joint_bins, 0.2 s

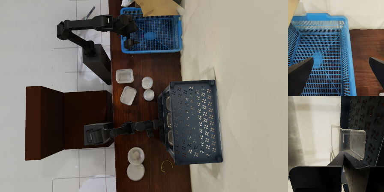R joints 9 111 42 56 6 91, 490 -247 102, 98 5 -21, -21 -1 -98, 0. L joints 0 71 73 -45 0 1, 353 303 269, 74 -1 -67, -1 -100 0, 86. Camera 358 -190 1363, 1 11 -99, 100 -6 1

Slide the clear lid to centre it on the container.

128 127 128 126 127 128 0 128 128 128 128 128 128 255
